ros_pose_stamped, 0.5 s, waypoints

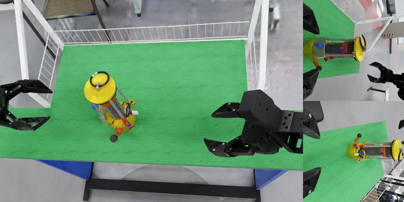R 377 -204 194, 22 74 -64, 96 -29 0, 60. L 415 199 214, 16 -92 -37, -98 -18 0, 72. Camera 160 -200 874, 38 19 -91, 10 -98 -16
right_pose: {position: {x: 0.3775, y: -0.2043, z: 0.1936}, orientation: {x: -0.726, y: -0.541, z: -0.340, w: 0.254}}
right_gripper: {position: 0.0600}
left_pose: {position: {x: 0.4151, y: 0.1990, z: 0.2141}, orientation: {x: 0.635, y: -0.529, z: 0.430, w: 0.362}}
left_gripper: {position: 0.0717}

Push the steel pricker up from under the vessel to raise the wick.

right_pose: {position: {x: 0.3774, y: -0.2043, z: 0.1935}, orientation: {x: -0.727, y: -0.540, z: -0.340, w: 0.254}}
right_gripper: {position: 0.0604}
left_pose: {position: {x: 0.4073, y: 0.2115, z: 0.2133}, orientation: {x: 0.669, y: -0.533, z: 0.404, w: 0.325}}
left_gripper: {position: 0.0725}
